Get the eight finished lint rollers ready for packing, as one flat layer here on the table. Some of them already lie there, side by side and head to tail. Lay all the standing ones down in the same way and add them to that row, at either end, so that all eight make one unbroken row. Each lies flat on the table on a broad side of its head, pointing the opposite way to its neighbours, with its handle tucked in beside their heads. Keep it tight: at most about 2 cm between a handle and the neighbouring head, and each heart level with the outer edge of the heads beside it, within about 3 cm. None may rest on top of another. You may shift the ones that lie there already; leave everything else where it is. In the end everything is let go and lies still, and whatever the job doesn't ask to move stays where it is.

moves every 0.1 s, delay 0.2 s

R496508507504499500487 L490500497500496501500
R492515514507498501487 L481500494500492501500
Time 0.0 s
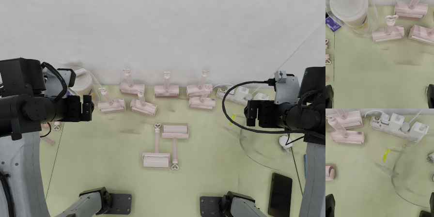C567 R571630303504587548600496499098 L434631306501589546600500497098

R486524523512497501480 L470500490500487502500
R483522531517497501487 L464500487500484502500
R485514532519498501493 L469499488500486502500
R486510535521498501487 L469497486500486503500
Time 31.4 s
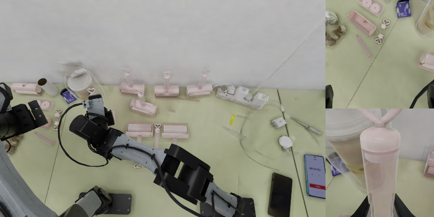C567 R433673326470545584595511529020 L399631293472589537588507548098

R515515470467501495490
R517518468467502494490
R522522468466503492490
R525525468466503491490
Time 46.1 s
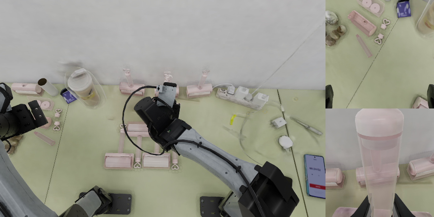C567 R503660330512552584599498487020 L399631293472589537588507548098

R523529468475494499490
R522532466472493500490
R525535462468493500490
R527533460467494501490
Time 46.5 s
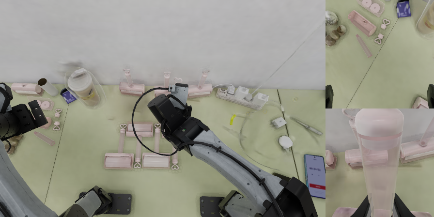C567 R511662323508567574600499491020 L399631293472589537588507548098

R523533457467493501490
R520532456467492502490
R518532455467492502490
R518531455466493503490
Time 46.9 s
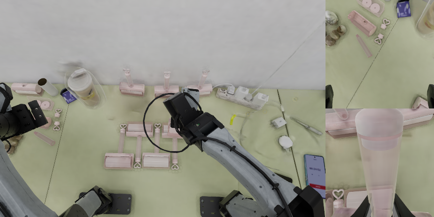C567 R521670314505586551600499492020 L399631293472589537588507548098

R516533455466493503490
R515534454466493504490
R512536456467492503490
R510537457469493503490
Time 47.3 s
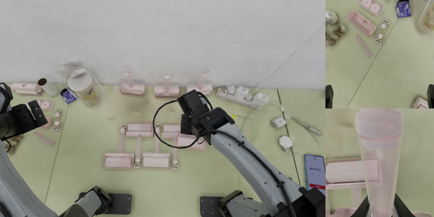C567 R527675305502595530600500494020 L399631293472589537588507548098

R508535459471493502490
R505528465477494502490
R504525469480495502490
R503524471482496502490
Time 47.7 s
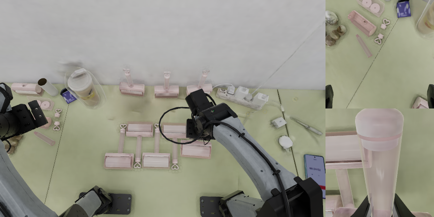C567 R531682298498600510600502496020 L399631293472589537588508548098

R504525472482496501490
R504524474483497501490
R503522475484497501490
R503520474484497501490
